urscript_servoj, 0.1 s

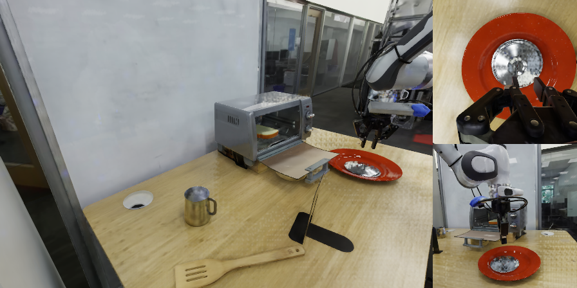R joints -20 19 -14 -120 9 139 19, 485 -328 109, 0 0 -100, 86 51 0, 30. Camera 299 564 444, 70 -58 -41, -64 -77 -1
servoj([-0.3470, 0.3372, -0.2517, -2.0889, 0.1496, 2.4258, 0.3258])
rq_move(167)

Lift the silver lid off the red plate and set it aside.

servoj([-0.3491, 0.3434, -0.2506, -2.0879, 0.1513, 2.4264, 0.3219])
